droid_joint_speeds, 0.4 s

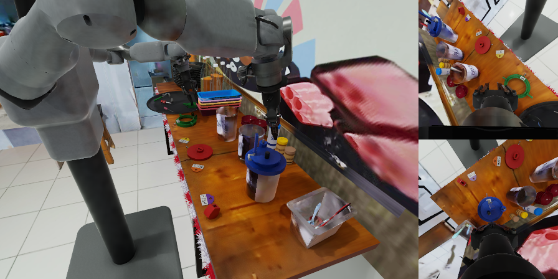R joints 62 47 -103 77 6 28 -64, 626 -303 248, 26 -2 -96, 52 85 13, 0. L joints 1 -24 27 -97 8 -15 74, 505 287 155, 21 -31 -93, -72 59 -37, 32. Camera 266 -771 590, 25 81 -53, 96 -29 -1

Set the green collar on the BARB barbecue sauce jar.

[0.00, 0.00, -0.01, 0.00, -0.01, 0.00, 0.00, 1.00, 0.15, 0.30, 0.24, -0.49, 0.73, 0.05, 0.12, 0.63]
